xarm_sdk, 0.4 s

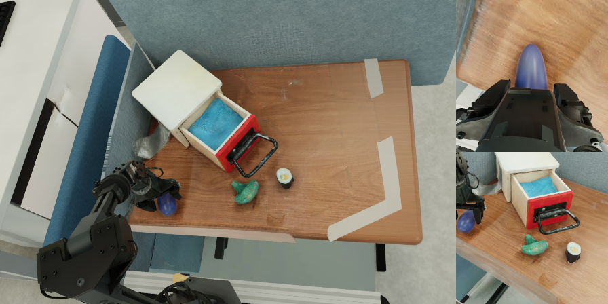R 219 119 34, -1 0 -100, 54 -84 0, 49. Camera 15 -248 765, 38 30 -87, 17 -95 -25
arm.set_servo_cartesian([219.1, 118.6, 33.5, -179.7, 0.3, 32.4])
arm.set_gripper_position(831)

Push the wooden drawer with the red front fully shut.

arm.set_servo_cartesian([218.9, 118.7, 43.9, -179.7, 0.3, 32.4])
arm.set_gripper_position(849)
